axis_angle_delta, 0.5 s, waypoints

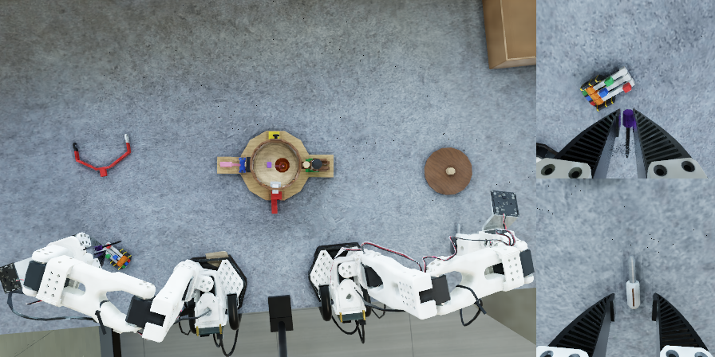R 16 -333 27, 0 0 -100, -17 -99 0, 23. L 84 293 68, 3 1 -100, 97 22 4, 7. Camera 156 -9 696, 1 1 -100, -10 -100 -1

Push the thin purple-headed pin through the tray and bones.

right position: 0.0 0.0 0.0; rotation: -0.94 -0.08 0.34 0.1; gripper: 2.3
left position: -8.3 2.8 -4.4; rotation: -0.03 0.00 1.00 35.3; gripper: 0.0
